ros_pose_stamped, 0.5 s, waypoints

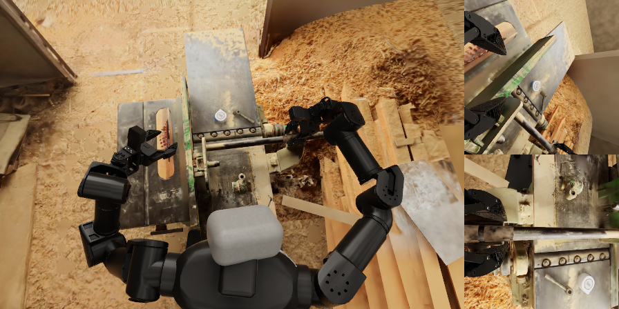R 549 -189 100, -8 41 -91, 98 20 1, 44. L 463 292 201, 71 -41 -57, -50 -86 0, 77. Camera 64 24 1174, 34 2 -94, 8 -100 1
right_pose: {position: {x: 0.5486, y: -0.1888, z: 0.1001}, orientation: {x: -0.617, y: -0.757, z: -0.138, w: 0.165}}
right_gripper: {position: 0.0443}
left_pose: {position: {x: 0.4634, y: 0.2918, z: 0.2006}, orientation: {x: 0.856, y: -0.230, z: 0.447, w: 0.122}}
left_gripper: {position: 0.0773}

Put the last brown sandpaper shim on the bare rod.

right_pose: {position: {x: 0.5477, y: -0.1978, z: 0.1357}, orientation: {x: -0.616, y: -0.758, z: -0.138, w: 0.165}}
right_gripper: {position: 0.0452}
left_pose: {position: {x: 0.4634, y: 0.2917, z: 0.2008}, orientation: {x: 0.856, y: -0.230, z: 0.446, w: 0.122}}
left_gripper: {position: 0.0777}
